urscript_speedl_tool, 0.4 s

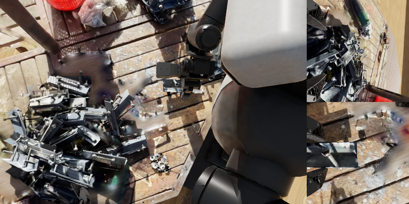R 110 1135 252, -13 99 -3, 1 3 100, 55. L -292 957 -126, -56 58 60, 73 0 69, 92. Camera 1165, 0 99 17, 100 0 0

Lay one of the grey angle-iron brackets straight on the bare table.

speedl(in_tool([0.011, -0.007, -0.062, 0.01, 0.00, 0.01]), a=5) # right
rq_move(218) # right
speedl(in_tool([0.000, 0.000, 0.000, 0.00, 0.00, 0.00]), a=5) # left
rq_move(0) # left
